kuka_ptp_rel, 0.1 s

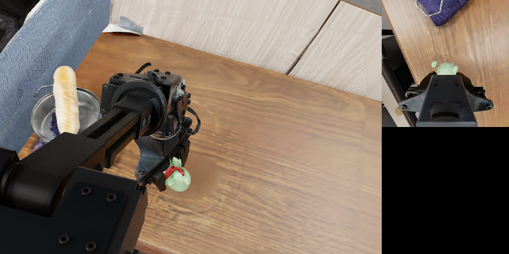R joints 9 0 34 -1 53 -69, 260 43 58, -2 0 -100, 98 -21 -2, 30. Camera -2 -106 589, 52 23 -82, 40 -91 0

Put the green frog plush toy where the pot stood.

PTP_REL {A1 0.92, A2 -0.17, A3 0.41, A4 -0.06, A5 -0.06, A6 0.80}
GRIP(0.0)
